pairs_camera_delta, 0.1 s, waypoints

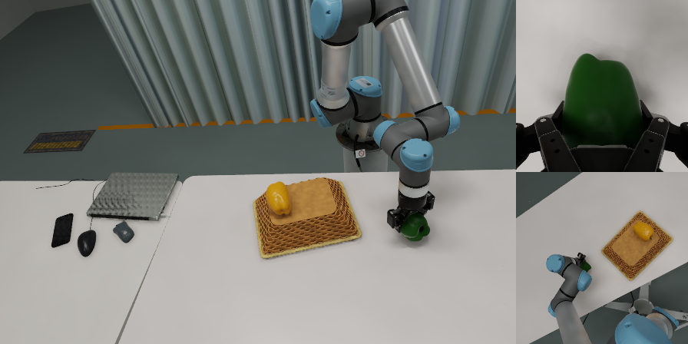R 457 158 1139, 21 69 69, 91 -40 13, 76. Camera 1039, -20 -69 -70

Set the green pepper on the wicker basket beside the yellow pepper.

position x=-4 y=-10 z=-8 rotation rx=+0.4 ry=+0.1 rz=+0.2 grip=-40
